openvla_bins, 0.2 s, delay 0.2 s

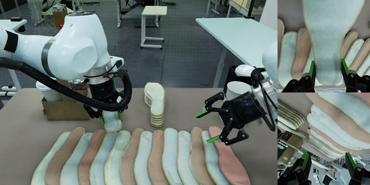R 196 108 607, -69 50 53, 28 85 -44, 76. L -90 91 672, 14 82 56, 96 -25 13, 55. Camera 562, 0 -83 -56

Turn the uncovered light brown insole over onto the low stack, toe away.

156 133 133 170 108 56 218 122 122 169 129 128 129 44
